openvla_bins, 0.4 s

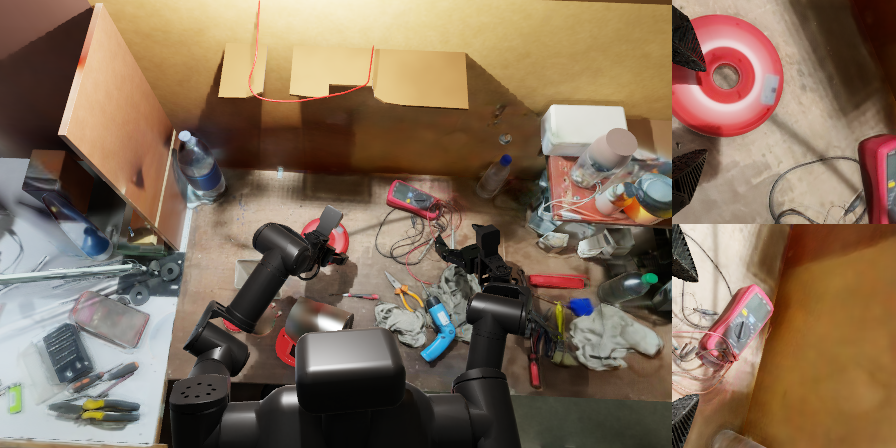R 323 10 1364, -26 -54 80, 95 -28 12, 95. L -15 70 1450, 24 -1 97, 84 50 -20, 71. Camera 1462, 1 -35 -94

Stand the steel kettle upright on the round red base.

128 128 128 128 128 128 255 121 140 104 146 147 138 192
